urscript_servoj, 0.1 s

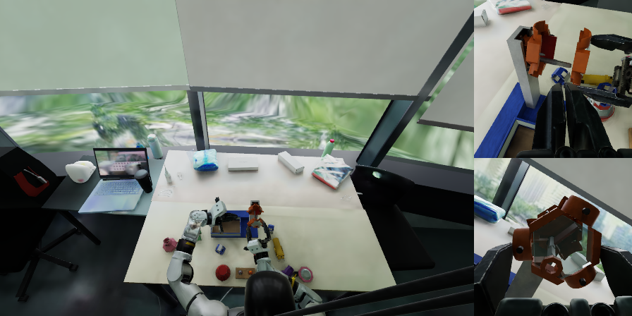R joints -36 -22 52 -10 3 22 -45, 362 4 156, 95 20 23, 7 -87 49, 67. L joints -65 59 -32 25 -49 24 -65, 372 94 207, 31 -89 -35, -94 -33 0, 0. Camera -73 66 1016, 70 4 -71, 6 -100 0
servoj([-0.6330, -0.3816, 0.9116, -0.1807, 0.0543, 0.3858, -0.7850]) # right
rq_move(45) # right
servoj([-1.1298, 1.0215, -0.5618, 0.4366, -0.8525, 0.4169, -1.1336]) # left
rq_move(255) # left

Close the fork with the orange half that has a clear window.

servoj([-0.6418, -0.3773, 0.9091, -0.1636, 0.0546, 0.3815, -0.7828]) # right
rq_move(172) # right
servoj([-1.1294, 1.0232, -0.5609, 0.4295, -0.8535, 0.4158, -1.1337]) # left
